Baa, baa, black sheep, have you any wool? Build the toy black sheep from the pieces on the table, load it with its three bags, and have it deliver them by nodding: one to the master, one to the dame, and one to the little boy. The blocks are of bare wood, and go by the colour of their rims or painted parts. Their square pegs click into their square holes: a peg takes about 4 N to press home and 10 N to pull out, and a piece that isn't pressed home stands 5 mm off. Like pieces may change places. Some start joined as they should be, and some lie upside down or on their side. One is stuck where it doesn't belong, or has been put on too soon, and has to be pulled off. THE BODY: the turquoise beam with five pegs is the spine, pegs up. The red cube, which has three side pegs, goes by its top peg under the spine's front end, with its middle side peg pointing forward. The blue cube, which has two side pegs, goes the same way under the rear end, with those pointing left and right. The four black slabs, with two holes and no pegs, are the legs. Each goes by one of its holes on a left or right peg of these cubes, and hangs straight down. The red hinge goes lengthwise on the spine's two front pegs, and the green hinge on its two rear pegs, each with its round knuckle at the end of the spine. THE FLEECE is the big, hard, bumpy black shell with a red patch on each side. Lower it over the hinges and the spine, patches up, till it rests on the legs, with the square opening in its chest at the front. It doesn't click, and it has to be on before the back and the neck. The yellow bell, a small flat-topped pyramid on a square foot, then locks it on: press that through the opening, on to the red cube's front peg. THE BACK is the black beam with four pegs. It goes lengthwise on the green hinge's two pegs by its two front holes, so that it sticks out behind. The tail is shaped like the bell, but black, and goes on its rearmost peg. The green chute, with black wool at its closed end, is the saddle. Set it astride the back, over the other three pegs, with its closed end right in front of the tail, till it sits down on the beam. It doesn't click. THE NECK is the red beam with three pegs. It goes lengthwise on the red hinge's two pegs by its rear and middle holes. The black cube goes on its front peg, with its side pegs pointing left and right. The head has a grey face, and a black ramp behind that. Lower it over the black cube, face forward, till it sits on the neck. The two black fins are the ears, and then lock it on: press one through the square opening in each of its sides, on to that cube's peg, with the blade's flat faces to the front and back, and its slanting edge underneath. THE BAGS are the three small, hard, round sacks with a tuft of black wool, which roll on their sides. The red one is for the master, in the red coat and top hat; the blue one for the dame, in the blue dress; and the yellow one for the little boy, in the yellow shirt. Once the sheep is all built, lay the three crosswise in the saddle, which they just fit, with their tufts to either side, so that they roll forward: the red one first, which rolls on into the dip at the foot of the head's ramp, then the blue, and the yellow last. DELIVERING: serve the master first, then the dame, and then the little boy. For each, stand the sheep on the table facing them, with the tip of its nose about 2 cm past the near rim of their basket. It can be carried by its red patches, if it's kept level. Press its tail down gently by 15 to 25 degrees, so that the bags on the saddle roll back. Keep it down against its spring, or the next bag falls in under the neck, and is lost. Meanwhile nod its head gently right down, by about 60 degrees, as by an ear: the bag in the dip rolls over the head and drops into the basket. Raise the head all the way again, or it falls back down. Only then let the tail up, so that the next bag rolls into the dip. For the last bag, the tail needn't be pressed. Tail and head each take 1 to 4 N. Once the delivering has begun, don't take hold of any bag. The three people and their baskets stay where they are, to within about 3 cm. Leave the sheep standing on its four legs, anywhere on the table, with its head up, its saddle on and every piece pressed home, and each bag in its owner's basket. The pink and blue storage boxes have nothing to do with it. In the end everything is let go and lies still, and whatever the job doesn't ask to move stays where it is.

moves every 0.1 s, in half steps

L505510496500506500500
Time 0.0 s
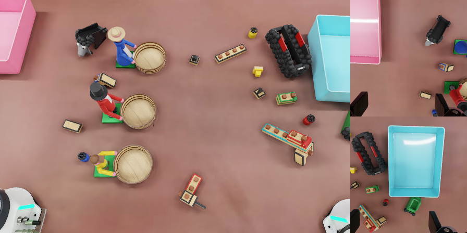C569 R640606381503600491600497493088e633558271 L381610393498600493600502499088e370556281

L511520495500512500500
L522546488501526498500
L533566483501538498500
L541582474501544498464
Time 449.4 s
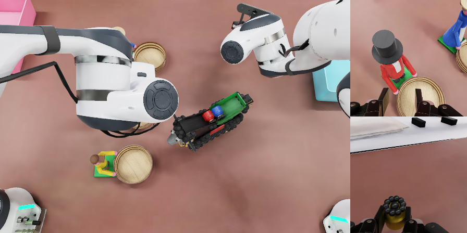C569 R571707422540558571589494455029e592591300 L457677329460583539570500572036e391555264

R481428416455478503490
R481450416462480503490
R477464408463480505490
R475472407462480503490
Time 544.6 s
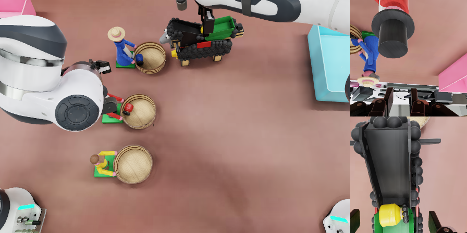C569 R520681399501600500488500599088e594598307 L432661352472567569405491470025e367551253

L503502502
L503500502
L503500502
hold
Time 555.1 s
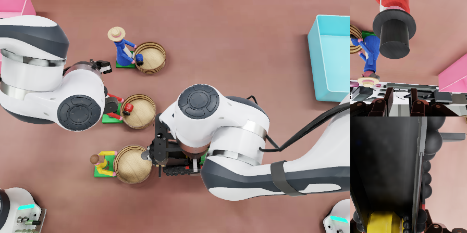C569 R509692290502600497498503600073e603561263 L433661352472566569405492470025e368551254

R503488502507498504490
R502486504507498504490
R502484504508498506490
R502482504508498506490
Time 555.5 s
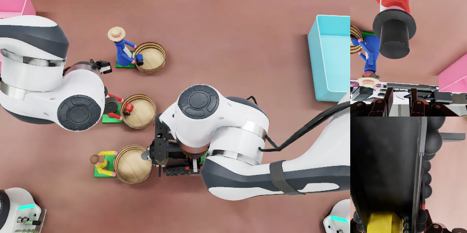C569 R509692290502600497499503600073e602561263 L433661352472566569405492470025e368551254

R502482504508498506490
R506482502508498503490
R509482501506498502490
R510484499
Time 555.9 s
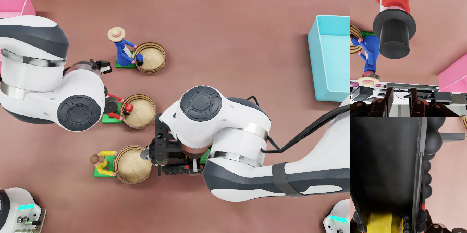C569 R509692291500600499498501600073e603561262 L433661352472566569405491470025e368551254

R508486498
R506492499
hold
hold
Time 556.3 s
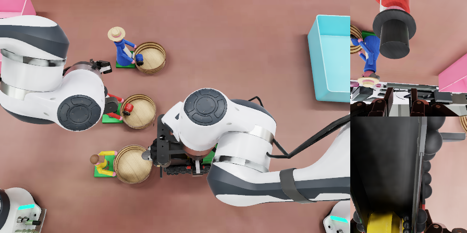C569 R510690290500600501497499600073e605559260 L433661352472566569405491470025e368551254

R498504503
R495504504
R494504501
R493504500
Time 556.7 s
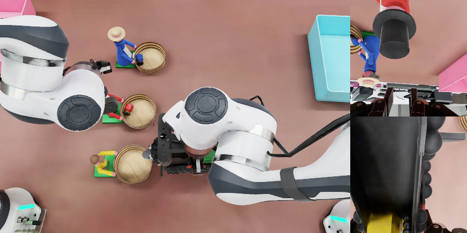C569 R510690291500600501498499600073e605559260 L433661352472566569405491470025e368551254

R494504498
R494504498
R493504500
R493504500
R494504501
R494504501
R494502501
R494500501
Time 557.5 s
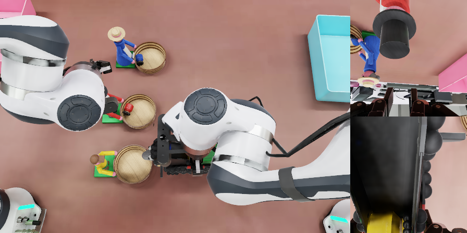C569 R510690290500600500498500600073e605560260 L433661352472566569405491470025e368551254

R496498502
hold
hold
hold
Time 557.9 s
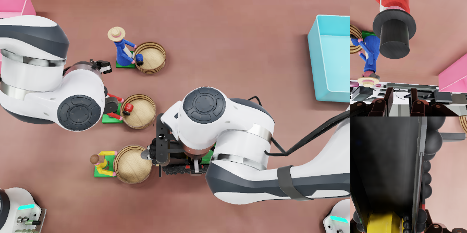C569 R509690291500600500498500600073e604560261 L433661352472566569405491470025e368551254

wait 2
R503506502
R504512505
R504516505
R503518507
R501518506
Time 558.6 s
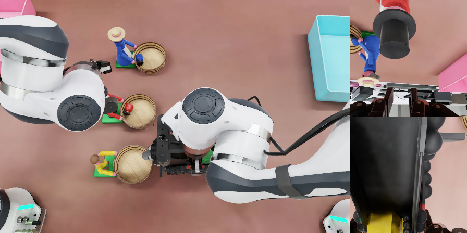C569 R510692291501600500497500600073e604560262 L433661352472566569405491470025e368551254

R499516504
R498516503
R498514503
R498514503
